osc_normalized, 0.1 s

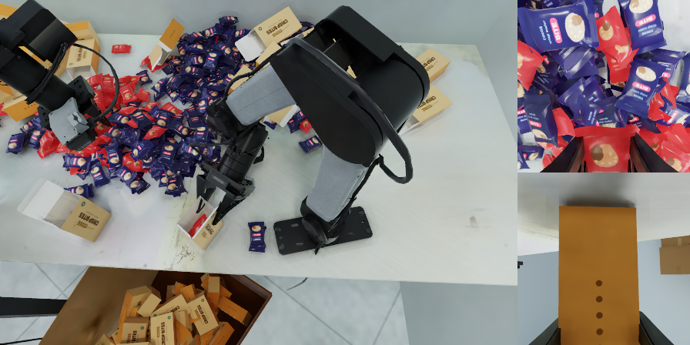R 65 -175 71, -61 62 -49, -71 -70 0, 40. L 274 21 122, -3 -27 -96, -41 88 -24, 29. Camera -121 -246 599, 43 -7 -90, -18 -98 -1

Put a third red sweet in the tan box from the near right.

[0.000, 0.000, 0.000, 0.000, 0.000, 0.000, 0.21, -0.054, -0.052, 0.034, -0.071, 0.078, 0.021, 0.63]
